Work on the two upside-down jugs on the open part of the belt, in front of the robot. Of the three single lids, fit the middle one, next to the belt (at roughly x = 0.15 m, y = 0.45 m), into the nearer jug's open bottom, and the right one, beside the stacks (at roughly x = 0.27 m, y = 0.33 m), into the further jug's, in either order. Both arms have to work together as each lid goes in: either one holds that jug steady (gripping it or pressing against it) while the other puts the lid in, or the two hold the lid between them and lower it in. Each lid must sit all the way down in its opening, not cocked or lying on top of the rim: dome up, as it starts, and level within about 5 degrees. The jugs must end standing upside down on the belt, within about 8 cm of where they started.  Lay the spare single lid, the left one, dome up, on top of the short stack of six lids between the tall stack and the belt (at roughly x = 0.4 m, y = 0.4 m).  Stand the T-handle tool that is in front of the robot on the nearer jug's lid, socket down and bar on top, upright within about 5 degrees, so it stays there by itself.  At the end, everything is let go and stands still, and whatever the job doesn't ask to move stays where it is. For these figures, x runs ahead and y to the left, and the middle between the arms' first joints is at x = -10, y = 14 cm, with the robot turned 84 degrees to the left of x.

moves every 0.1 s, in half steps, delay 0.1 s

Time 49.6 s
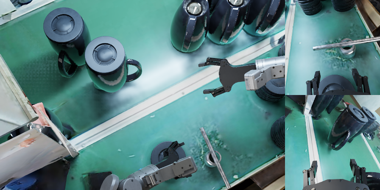C574 R542719325407536497477448582072e644650277 L537754274572559537538512408071e461700176

R509498504507496499500 L522514495492502494500
R510498502507496499500 L525514494492502494500
R509498504507496499500 L524514496494502495500
R507496503505498498500 L520510496495502496500
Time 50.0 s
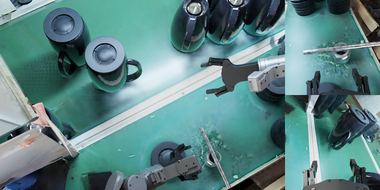C574 R543719325407536495474445579072e644649277 L542757273574558533537506407071e463701178

R507496503505498498500 L517508497495502496500
R505498503 L514506498
R504498502504498500500 L512504499497500497500
R505498504 L511504501
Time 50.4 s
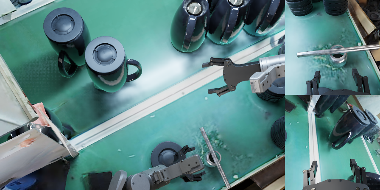C574 R544719325407537495473443577072e644649277 L545759272576557531536502407071e465702179

R505498504 L512506499497502497500
R505498503503498499500 L512506499
R505498503 L506502501
R505500504
